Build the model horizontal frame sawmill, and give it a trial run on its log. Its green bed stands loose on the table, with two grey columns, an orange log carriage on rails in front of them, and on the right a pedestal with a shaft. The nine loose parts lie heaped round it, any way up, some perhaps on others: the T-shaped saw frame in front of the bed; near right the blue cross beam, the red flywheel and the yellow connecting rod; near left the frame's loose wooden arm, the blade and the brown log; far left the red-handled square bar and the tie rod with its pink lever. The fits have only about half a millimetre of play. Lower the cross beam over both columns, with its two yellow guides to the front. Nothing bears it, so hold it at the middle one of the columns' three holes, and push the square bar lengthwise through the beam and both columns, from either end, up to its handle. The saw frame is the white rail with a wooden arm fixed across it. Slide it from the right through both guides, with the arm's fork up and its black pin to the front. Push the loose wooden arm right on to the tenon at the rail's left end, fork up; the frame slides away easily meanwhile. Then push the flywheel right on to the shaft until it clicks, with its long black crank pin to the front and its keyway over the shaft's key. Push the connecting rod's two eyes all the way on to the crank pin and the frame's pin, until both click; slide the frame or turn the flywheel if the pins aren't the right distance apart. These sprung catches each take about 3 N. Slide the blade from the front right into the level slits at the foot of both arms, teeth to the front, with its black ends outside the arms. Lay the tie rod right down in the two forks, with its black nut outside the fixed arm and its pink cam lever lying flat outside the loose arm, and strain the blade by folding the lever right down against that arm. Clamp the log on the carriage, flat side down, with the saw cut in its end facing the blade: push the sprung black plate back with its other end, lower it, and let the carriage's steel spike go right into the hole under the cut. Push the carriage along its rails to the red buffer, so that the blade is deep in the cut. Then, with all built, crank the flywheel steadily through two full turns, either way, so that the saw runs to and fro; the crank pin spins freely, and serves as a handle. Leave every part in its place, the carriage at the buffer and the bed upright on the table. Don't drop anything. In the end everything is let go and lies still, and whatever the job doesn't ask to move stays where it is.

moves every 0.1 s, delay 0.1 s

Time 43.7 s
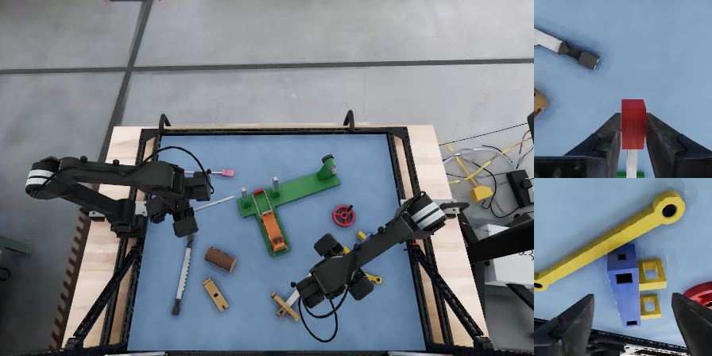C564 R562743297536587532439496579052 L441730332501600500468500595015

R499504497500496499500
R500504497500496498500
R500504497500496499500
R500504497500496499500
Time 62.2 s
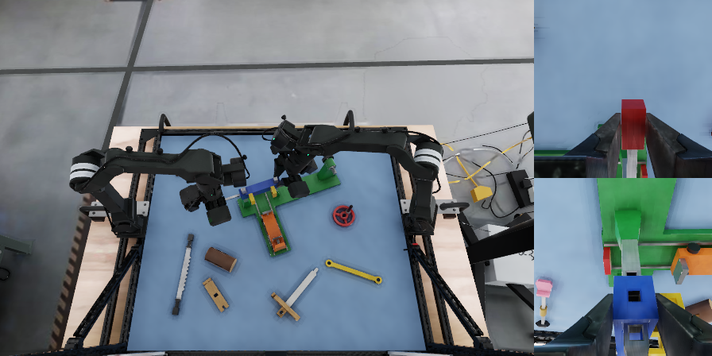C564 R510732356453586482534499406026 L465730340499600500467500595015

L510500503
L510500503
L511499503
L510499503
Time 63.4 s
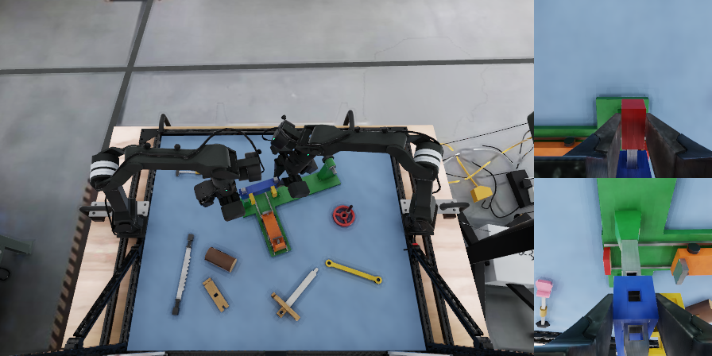C564 R510732356453586482534499406026 L473730343499600500467500595015

L505500501
L505499502
L504500501
L503500501
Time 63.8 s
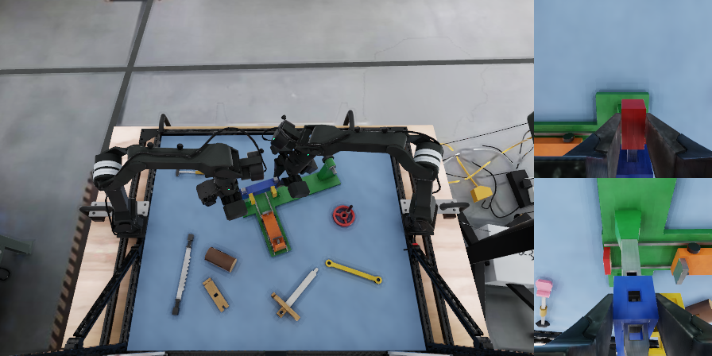C564 R510732356453586482534499406026 L475730344499600500467500595015

L503500501
L503499500
L502499500
L503499501
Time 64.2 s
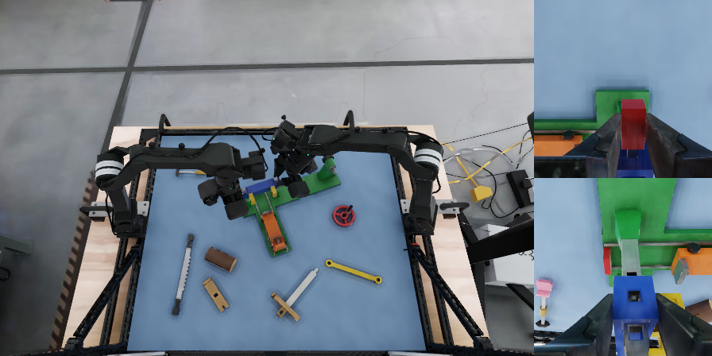C564 R510732356453586482534499406026 L476730344499600500467500595015

L503500501500501499490
L503500501
L503500501
L503500501
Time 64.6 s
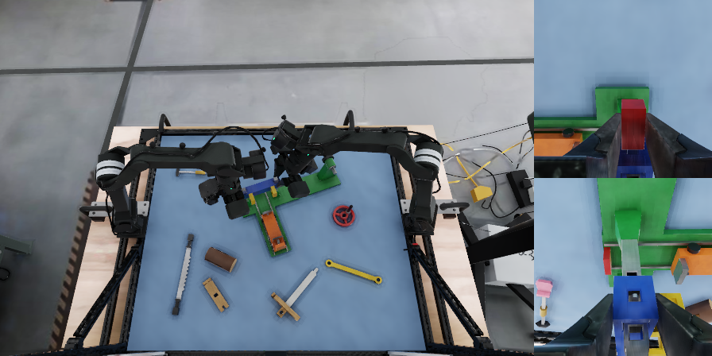C564 R510732356453586482534499406026 L476730344499600500468500595015

L504499501
L504499501
hold
hold
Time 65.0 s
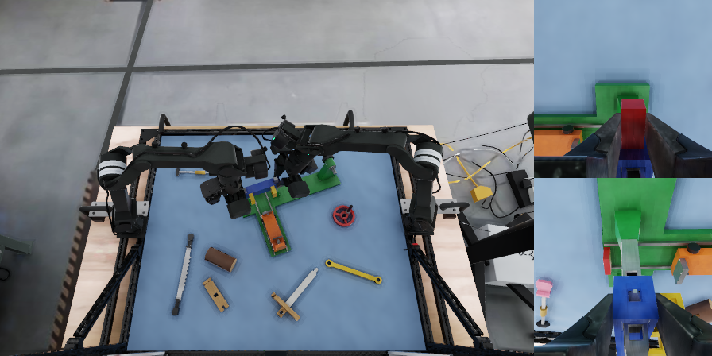C564 R510732356453586482534499406026 L477730345499600500468500595015

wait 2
R500500500501500500514 L501500499500500500514
R500501500500500500513 L500500499500500500513
R499500500500500500511 L501500500500500500511
hold
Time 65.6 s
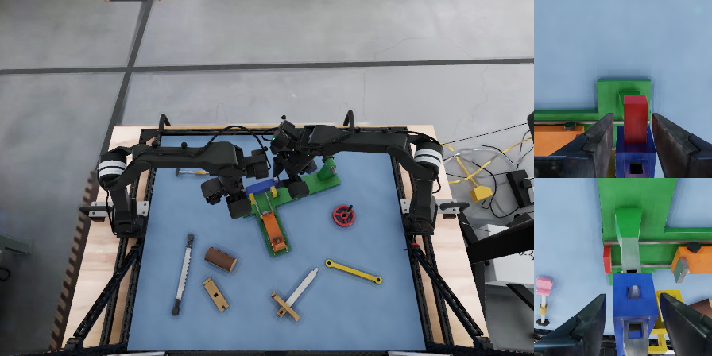C564 R509731356452586482534499406037 L478729345501600500468500595026

L498501500
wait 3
R501500500 L500499500
R503496501 L500495500
R504493501 L500492500
R506488502 L499488500
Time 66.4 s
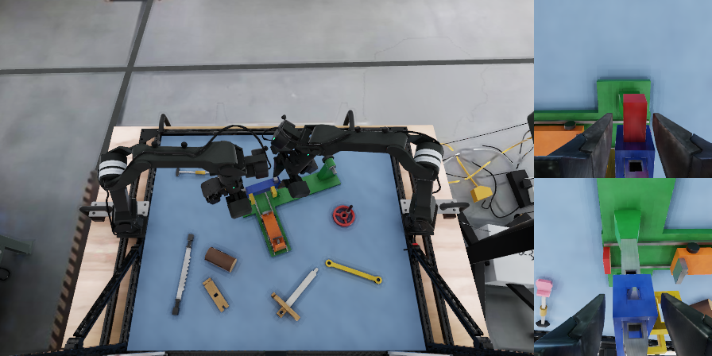C564 R510731356453586482534499406037 L478729345500600500468500595026

R507487503 L500486500
R507486503 L499484500
R507487502 L500485500
R506486502 L499486500
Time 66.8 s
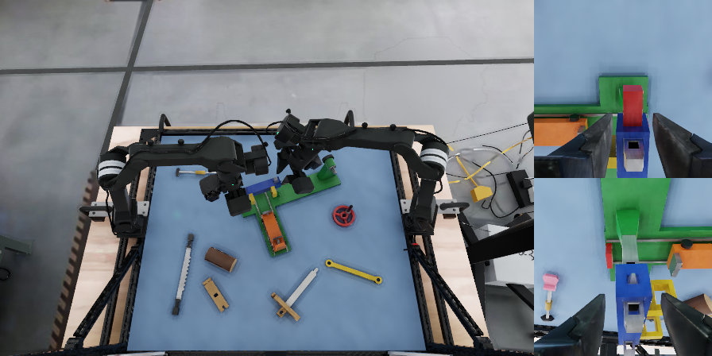C564 R513725357453586482533499406037 L478722345500600500468500595026

R507486502 L500485500
R507487502 L499485500
R504492502 L500491500
R501496500 L500497500
